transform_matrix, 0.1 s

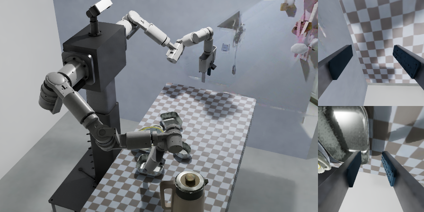R 386 -310 74, -43 12 -90, 6 -99 -16, 34. L 473 461 161, -2 16 -99, -19 -97 -16, 69. Camera 872 -1471 1280, -28 78 -56, 94 34 0
right matrix: 0.902 0.064 -0.427 0.386 0.125 -0.985 0.115 -0.310 -0.413 -0.157 -0.897 0.074; gripper: 0.034
left matrix: 0.981 -0.193 -0.018 0.473 -0.188 -0.969 0.161 0.461 -0.048 -0.155 -0.987 0.161; gripper: 0.069

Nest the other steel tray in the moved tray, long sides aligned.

right matrix: 0.903 0.063 -0.425 0.388 0.122 -0.986 0.115 -0.305 -0.411 -0.156 -0.898 0.066
left matrix: 0.981 -0.193 -0.018 0.473 -0.188 -0.969 0.161 0.461 -0.049 -0.155 -0.987 0.161; gripper: 0.070
